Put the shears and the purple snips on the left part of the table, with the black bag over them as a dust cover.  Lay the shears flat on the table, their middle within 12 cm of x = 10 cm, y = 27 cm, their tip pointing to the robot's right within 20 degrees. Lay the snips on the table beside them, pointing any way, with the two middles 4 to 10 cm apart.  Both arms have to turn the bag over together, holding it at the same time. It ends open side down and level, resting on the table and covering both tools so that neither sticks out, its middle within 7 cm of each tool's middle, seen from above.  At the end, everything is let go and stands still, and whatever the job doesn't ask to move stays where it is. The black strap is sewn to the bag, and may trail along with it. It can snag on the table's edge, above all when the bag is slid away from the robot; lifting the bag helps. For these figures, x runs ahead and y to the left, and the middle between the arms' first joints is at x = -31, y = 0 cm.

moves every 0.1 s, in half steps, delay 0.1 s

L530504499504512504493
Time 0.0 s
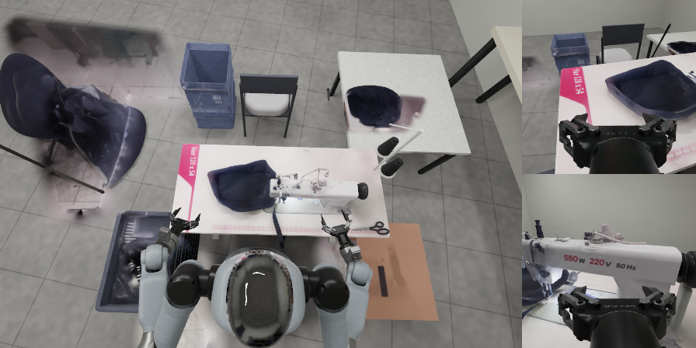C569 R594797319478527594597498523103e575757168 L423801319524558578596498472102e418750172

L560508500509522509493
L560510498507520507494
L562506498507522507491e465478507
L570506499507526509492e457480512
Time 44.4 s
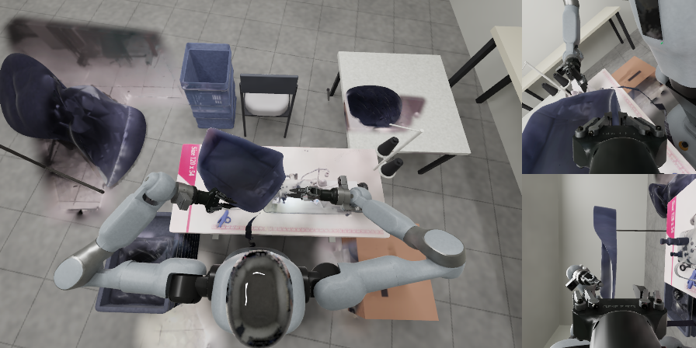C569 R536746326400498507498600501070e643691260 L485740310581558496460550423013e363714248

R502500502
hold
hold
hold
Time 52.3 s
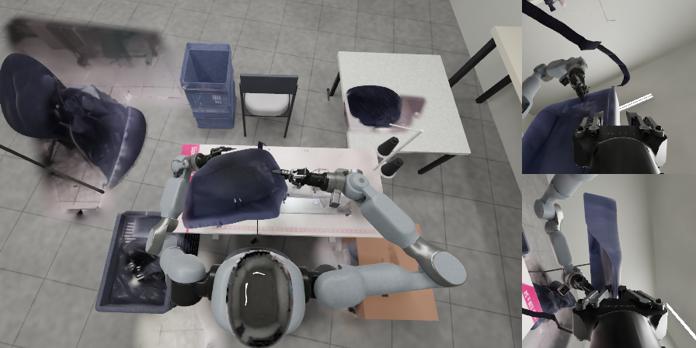C569 R517710334401498517505402517011e647705251 L483724358585448495483464592044e402775273

L480524504
L482522504
L484518503
L486514503
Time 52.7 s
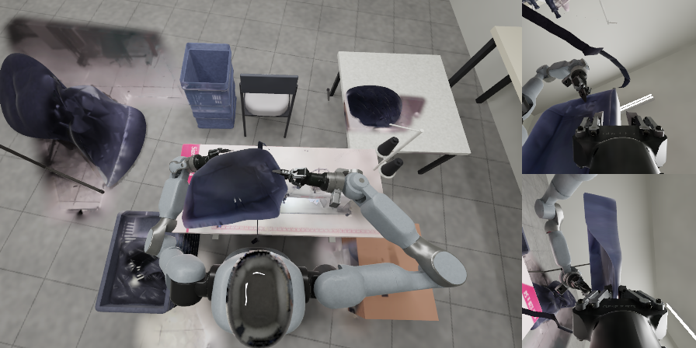C569 R517710334401498517505402517011e647705251 L480728358585448495483464592044e401775273

Re500510502 L488512503
Re500510502 L490512503
L490512503
L490512501e490494497
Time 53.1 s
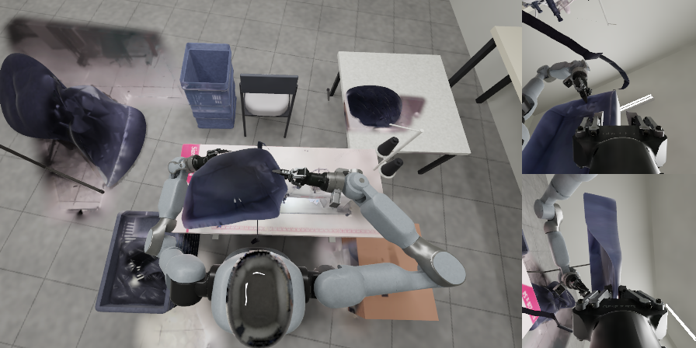C569 R517709334401498516505402517011e647706251 L478730358585448495483464592044e401775273

L492510501e490494497
L496508502
hold
hold
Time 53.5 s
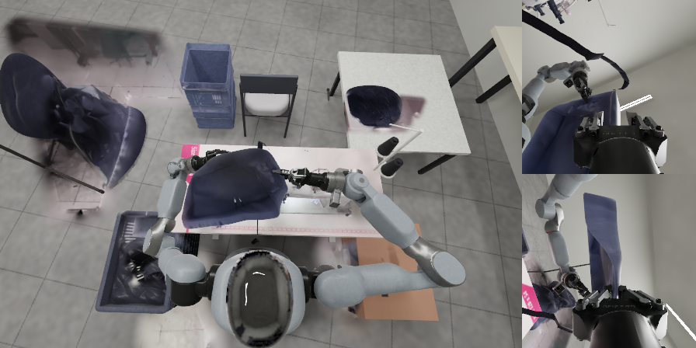C569 R517710334401498517505402517011e647706251 L477731359585448496483465592044e400774273

hold
hold
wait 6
L472510497494494503500
L445520495489486507500
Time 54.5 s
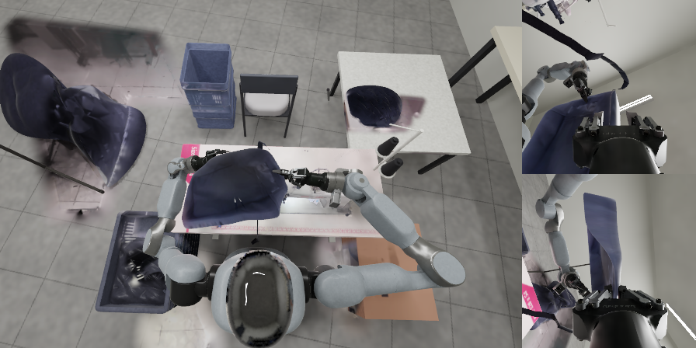C569 R517710334401498517505402517011e647706251 L476732359585448497483465592044e399774272

L431528494487484509500
L463514491492492505500
L463516493490492505500
L447520493489488507500
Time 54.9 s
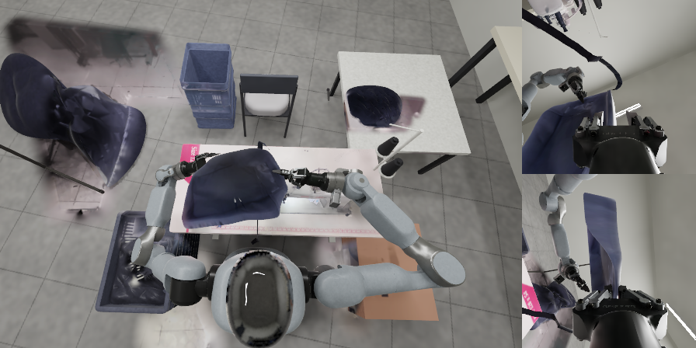C569 R517710334401498517505402517011e647706251 L466736358588453508476471593044e391770262

L431526494487484509500
L461514494492492505500
R485520493502502500491 L463516493492492505500
R471540489504504500491 L447520493488488505500
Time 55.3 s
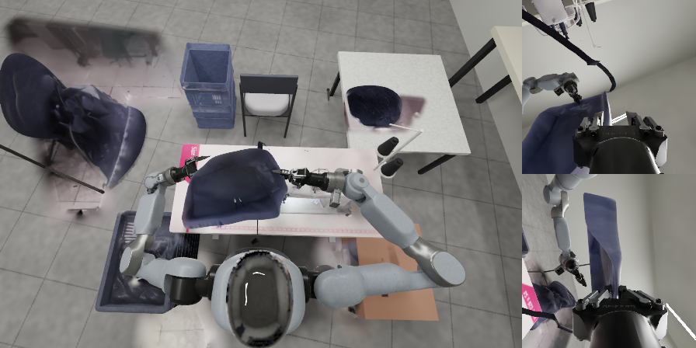C569 R517710334402498517505401516011e647706251 L455740357589458519469476592044e384765253

R462552479502504500491 L431528494487486507500
R474532482 L461516496492492505500
R474532482502502498491 L459516496491490507500
R468540485504504498491 L445522493489488507500
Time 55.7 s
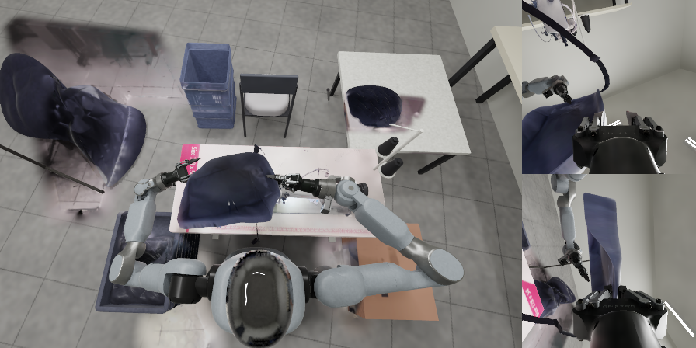C569 R512718332402498521505401514011e647707252 L444744356588463529463482591044e379760245

R460550476502502498491 L433526494487486509500e484474453
R472530483 L460518498490490505500e497492470
R474530482502502500491e497514512 L457518496490490505500
R468540485506506499491e498518518 L445524493489488507500
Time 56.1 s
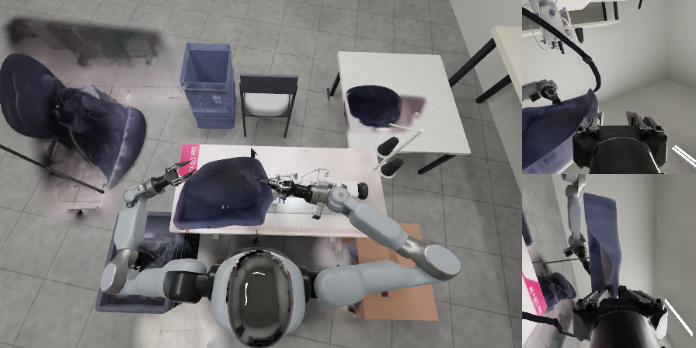C569 R506725330403499524504401511011e647708255 L434748356587470539456487589044e376755238

R460550476504504500491 L433528494487484509500
R472528481 L460518498490490505500
R474532482500500500491 L459516496490492505500
R470540485504504500491 L443522495489488507500
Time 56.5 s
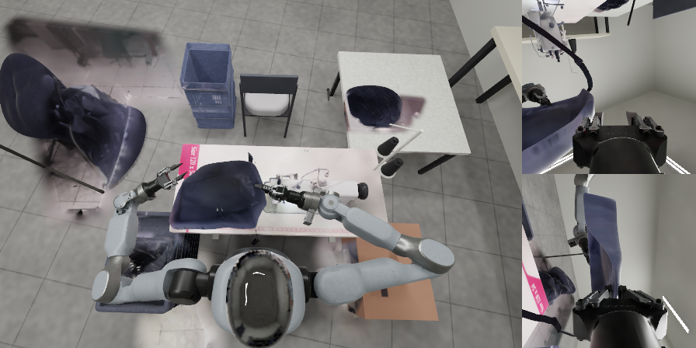C569 R501732328404498528504400508011e646711259 L424752355585477547450491586044e374750231

R462554475502504498491 L427528497487484509500
R474532480 L455520496490490505500
R480536484 L457518496490490505500
R483550490502500500491 L443524495489486507500
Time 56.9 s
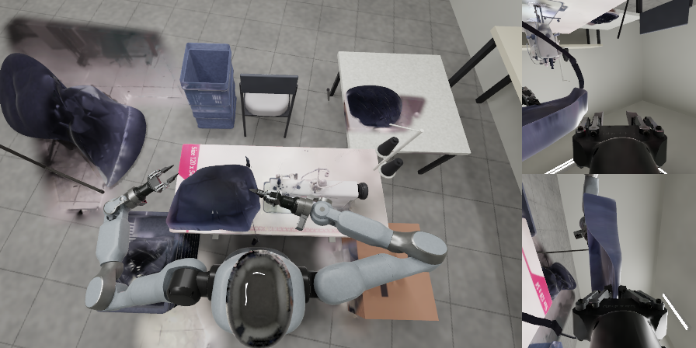C569 R496740326405498531504400506011e644713264 L413756354581484556443495582044e373745227

R481568490502502500491e489538529 L431530494487484509500
R487542493e493530515 L457520496490490505500
R493546495 L457520496490490505500
R496558498 L443524495489488507500
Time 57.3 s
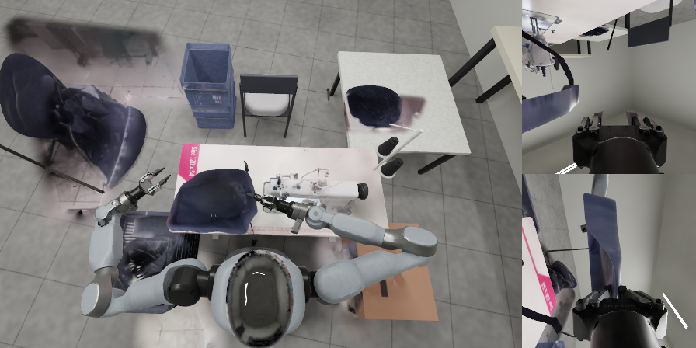C569 R493750324405498532504400505011e643719269 L402760353577492563436498577044e372742222

R496580498 L429528495487484509500
R496552498 L453520496490490505500e493476489
R496552496 L484510496e494480497
R496560496 L498504498
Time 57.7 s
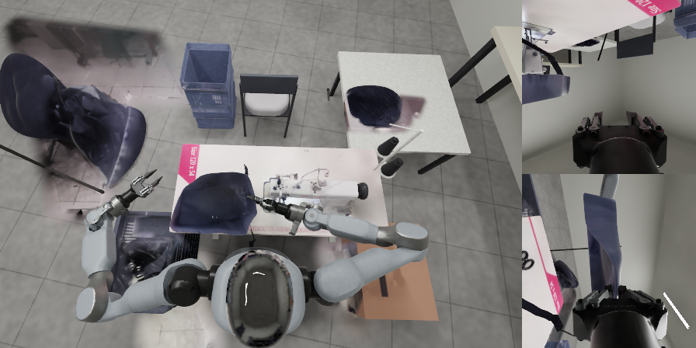C569 R493761325405498532504400505011e640723273 L392764352572499569431500572044e372739220

R498580496e487544511
R498552498e492534503
R498550498
R496558498
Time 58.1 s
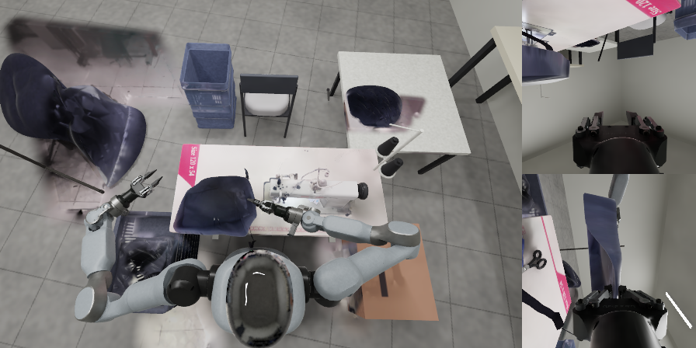C569 R492773325405498532504400505011e638730275 L392764352572500569431500572044e371738220

R496580496
R498554496
R498552496e488532503
R496560498
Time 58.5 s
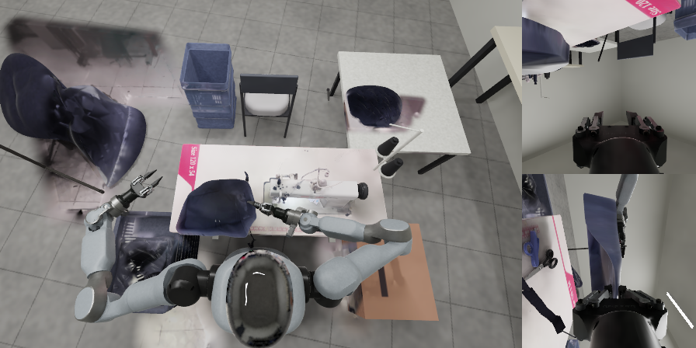C569 R492785325405498532504400505011e635735278 L392764352572500569431500572044e371738220

R496576498
R496576504 Le496488502
R497578508 Le494488503
R497568506
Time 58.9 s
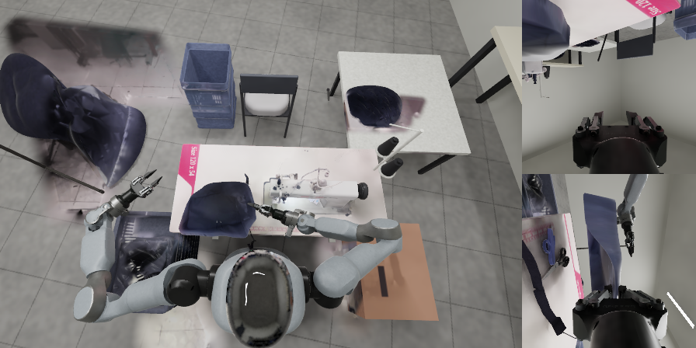C569 R492798326405498532504400505011e631743280 L392764352572500569431500572044e371737220

R497566506e478540500
R499570506500498498491e476544498
R499550506
R498542502500498496491
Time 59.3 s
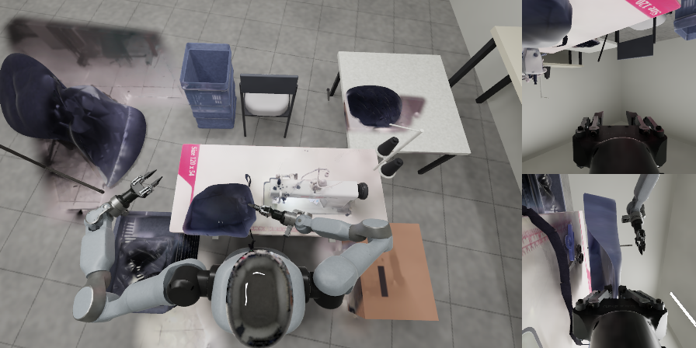C569 R492812328405499532503400505011e626750281 L392764352572500569431500572044e371737220

R496542500500498496491
R496546498499498494491
R495546494497498492491
R497536492497498494491
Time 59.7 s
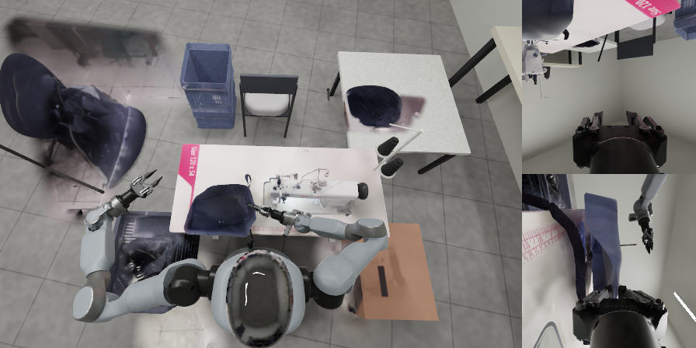C569 R492819329405501532501400506011e623753282 L392764352572500569431500572044e371737220

R499524492
R499518492497498492514
R499516492497498488511e509496491
R497508494497498488528e511492493
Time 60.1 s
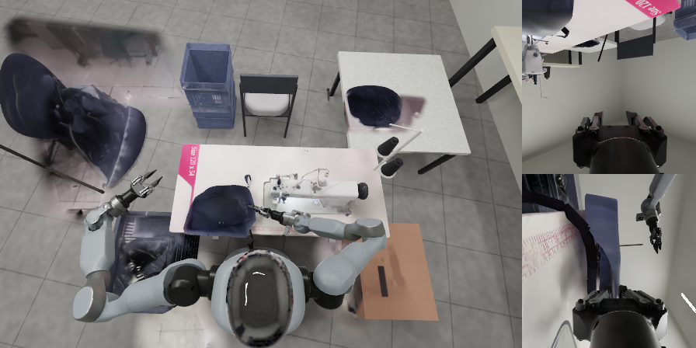C569 R492824329405506532496400508016e623754283 L392764352572500569431500572044e371736220

R498506496497498488522
R498506496497498488535
R498504498497500488524
R527502485497500494515
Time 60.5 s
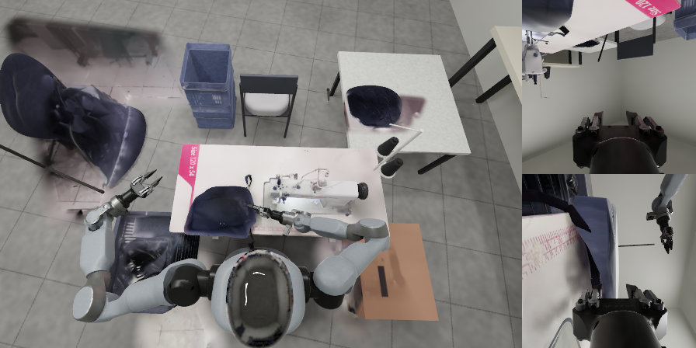C569 R492826329406515531487401510051e625752281 L392764352572500569431500572044e371736220

R554496475
R544506482
R541502482
R552496475
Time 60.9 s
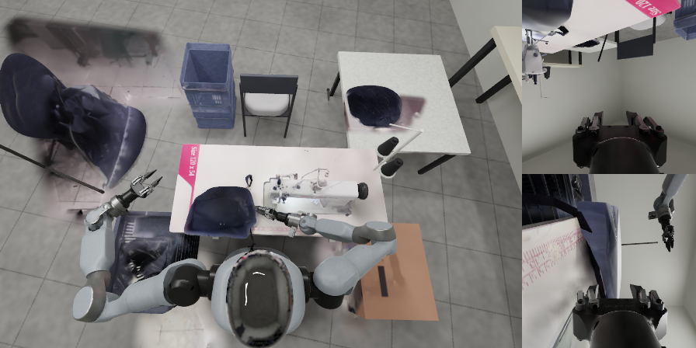C569 R500825326407517532486402511060e630748278 L392764352572500569431500572044e371736220

R544504482
R522484480e523482470
R512464473e525478466
R517464472
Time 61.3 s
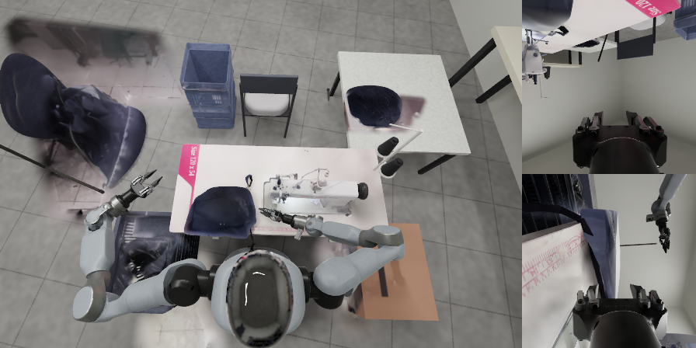C569 R507823323407517532486402511060e634744273 L392764352572500569431500572044e371736220

R508480481
R505484486
R505484486
R506484483
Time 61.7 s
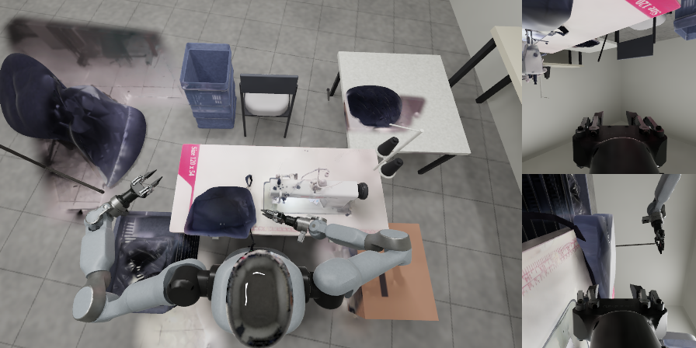C569 R510818320407517532486402511060e637740269 L392764352572500569431500572044e371736220

R505488486
R505490487
R503492488
R503492488
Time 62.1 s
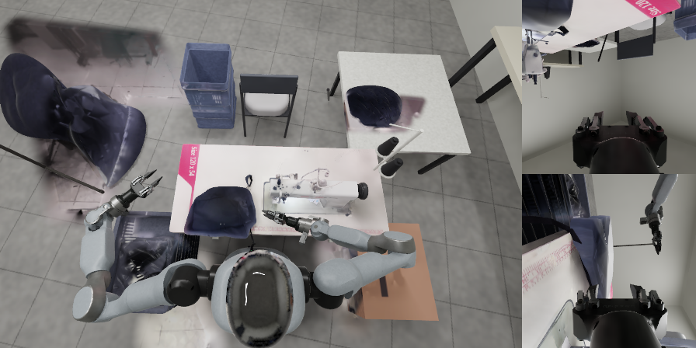C569 R511815318407517532486402511060e639738267 L392764352572500569431500572044e371736220

R503492488
R503492490
R501496492
R499500494
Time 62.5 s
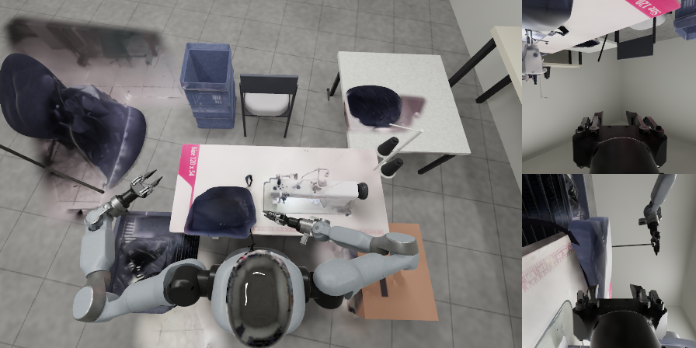C569 R512813317407517532486402511060e640736265 L392764352572500569431500572044e371736220

R499504494
R499504494
R500502496
hold
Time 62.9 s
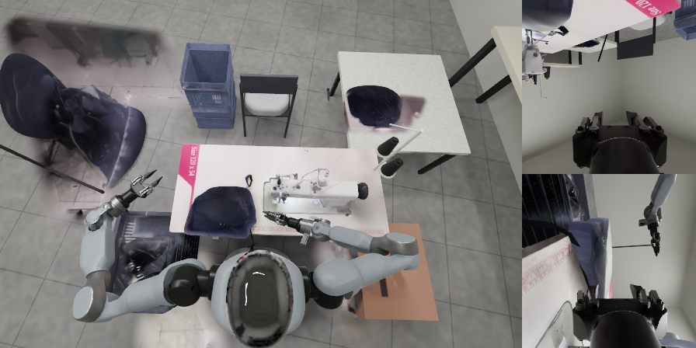C569 R512813317406517531486402511060e640736265 L392764352572500569431500572044e371736220

hold
hold
hold
hold
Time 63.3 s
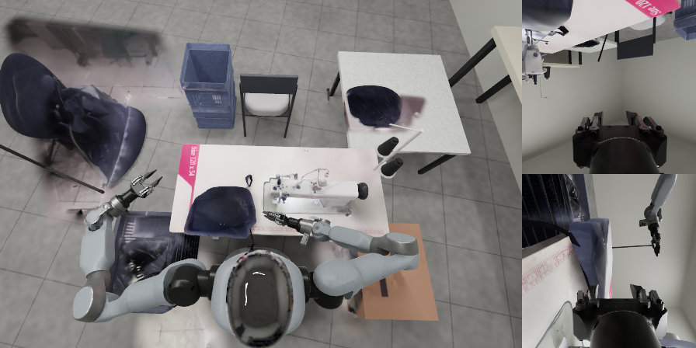C569 R512813316406517531486402511060e640736265 L392764352572500569431500572044e371736220

hold
hold
hold
hold
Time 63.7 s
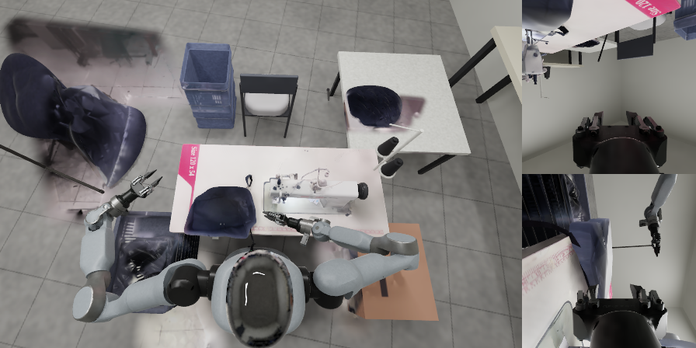C569 R512813316406517531486402511060e640736265 L392764352572500569431500572044e371736220

hold
hold
hold
hold
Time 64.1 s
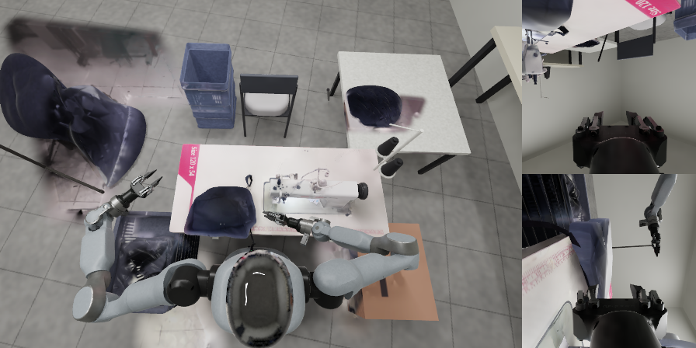C569 R512813316406517531486402511060e640736265 L392764352572500569431500572044e371736220

done
